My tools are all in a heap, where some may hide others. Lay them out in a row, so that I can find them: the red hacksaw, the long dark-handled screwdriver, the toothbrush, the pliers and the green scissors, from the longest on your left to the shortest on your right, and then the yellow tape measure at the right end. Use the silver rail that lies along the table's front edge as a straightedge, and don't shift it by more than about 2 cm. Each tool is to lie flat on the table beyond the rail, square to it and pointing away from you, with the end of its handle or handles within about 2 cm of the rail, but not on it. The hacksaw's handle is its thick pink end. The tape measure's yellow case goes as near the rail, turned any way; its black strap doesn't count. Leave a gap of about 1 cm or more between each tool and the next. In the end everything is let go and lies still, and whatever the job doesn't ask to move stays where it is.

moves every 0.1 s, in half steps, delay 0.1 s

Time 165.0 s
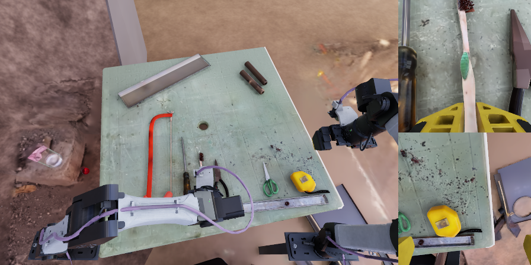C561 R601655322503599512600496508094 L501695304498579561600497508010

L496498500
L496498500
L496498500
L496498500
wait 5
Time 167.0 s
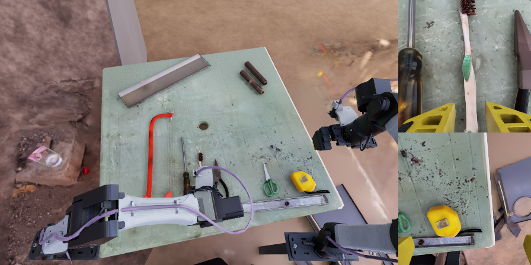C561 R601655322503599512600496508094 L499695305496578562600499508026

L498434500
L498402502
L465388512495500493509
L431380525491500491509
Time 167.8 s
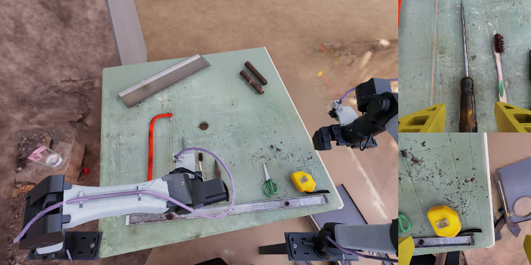C561 R601655322503599512600496508094 L484676309494580560600501509043

L453484512485504494509
L451476514487504490509
L432470521485502490505
L452468518488502487500
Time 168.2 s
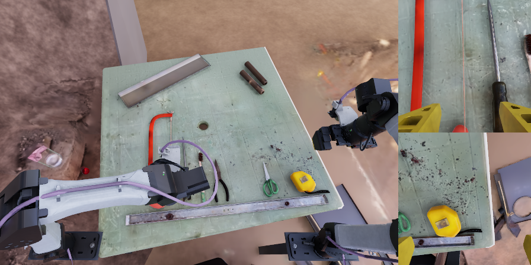C561 R601655322503599512600496508094 L472676312491583555600505509051

L456470518488504487510
L451476514487506490510
L434478518485504492505
L452476516489504491500
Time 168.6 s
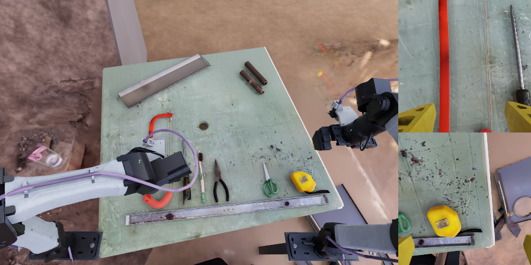C561 R601655322503599512600496508094 L462672315492586551599504509061

L453474514489504489509
L447478513487506492509
L430478517485506492505
L447480513489504493500
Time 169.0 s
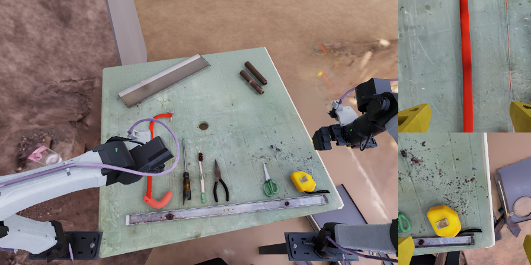C561 R601655322503599512600496508094 L451669319492588547599504510069

L451478510489508491510
L447480511487508494510
L431478515487506492505
L447480513489506491500
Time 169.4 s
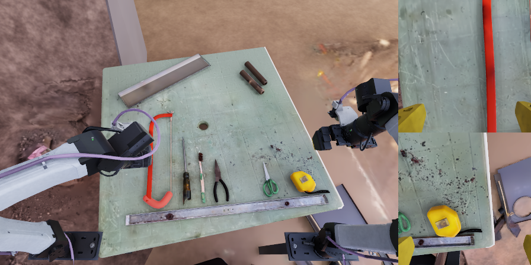C561 R601655322503599512600496508094 L440667322492590542599504511079

L451480508489508491508
L451482510489510491508
L443480513489508491500
L465480508493508491500
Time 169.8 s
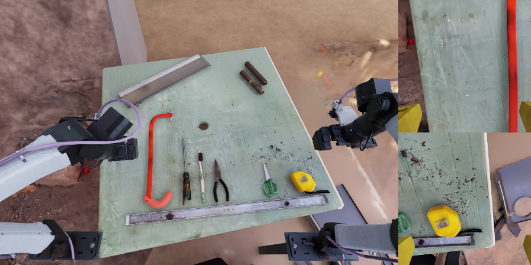C561 R601655322503599512600496508094 L429664325491593537599505511086

L476480505495510491506
L483480506497510490506
L479478511497506488500
L481474512500504488500
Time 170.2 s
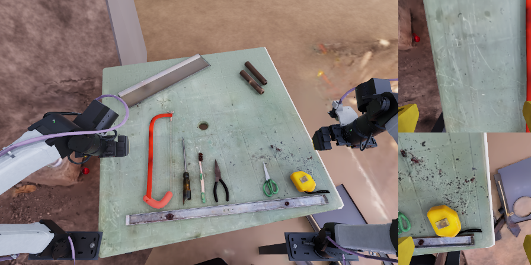C561 R601655322503599512600496508094 L422664326491594532599506510092

L493472511502506488500
L500470512504506487500
L500468514504504485500
L498470514504502485500
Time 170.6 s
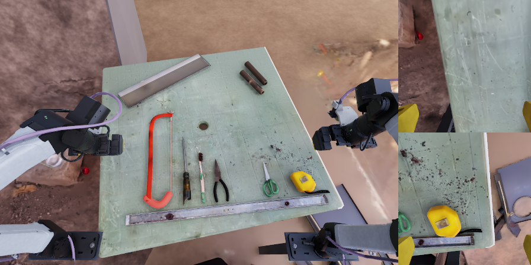C561 R601655322503599512600496508094 L418664326491595529599507509092

L498470514504502487500
L498472512504504487500
L503474512506504487500
L507476511506502487500
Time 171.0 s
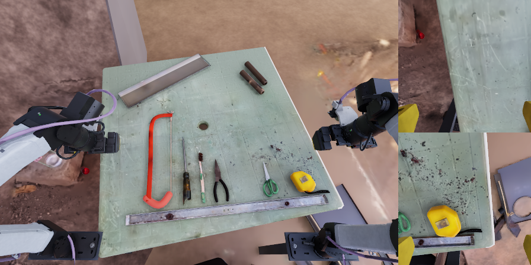C561 R601655322503599512600496508094 L415663327491596528599507509092

L511476511506502487500
L513476510508502487500
L513476510508502487500
L513476510508502487500
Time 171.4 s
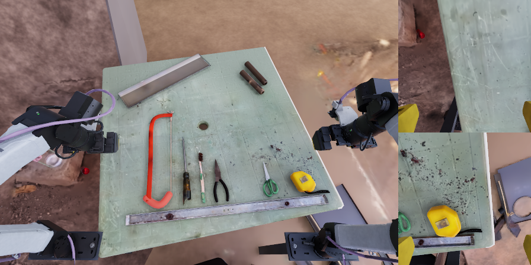C561 R601655322503599512600496508094 L415663327491596527599507508092

L513476510508500487500
L513476510508500487500
L513476510508500487500
L513476510508500487500
L513476510508500487500
L513476510508500487500
L511478511508500487500
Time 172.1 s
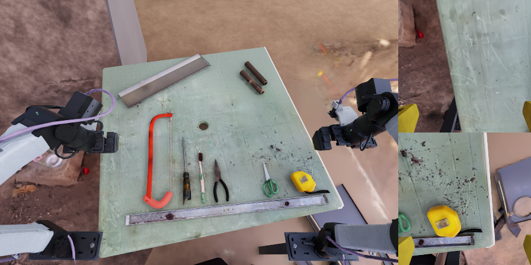C561 R601655322503599512600496508094 L416662327492596528600506507092

L507484509507500491500
L505492509503500496500
L505496507
L505498507
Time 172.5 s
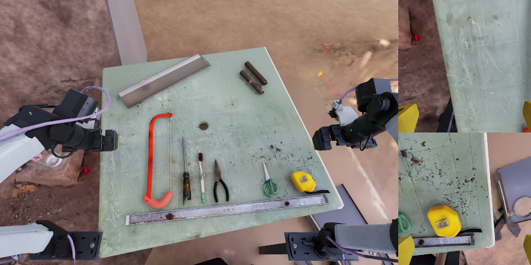C561 R601655322503599512600496508094 L416660327496595530600502508092

L505502505
L503502506
L503502506
L503502506
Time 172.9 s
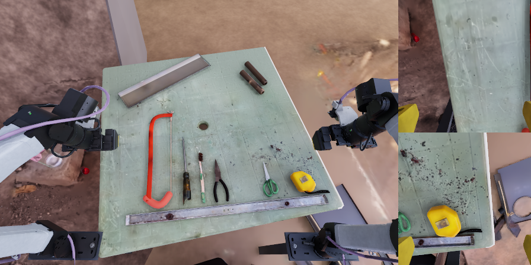C561 R601655322503599512600496508094 L416660328496595530600502508092

L503502506
L503502506
L502502504
L502502504
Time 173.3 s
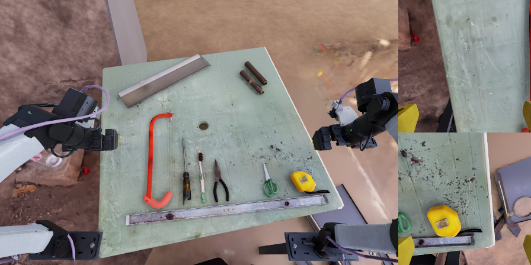C561 R601655322503599512600496508094 L417660328496595531600501508092

L502504504
L502504504
L502504504
L502504504
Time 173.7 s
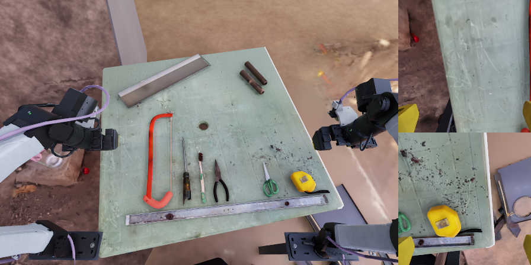C561 R601655322503599512600496508094 L417659328496595531600501508092

L502504504
L502504502
L502504502
L500504502
L500504502
L502504502
L500504502
done
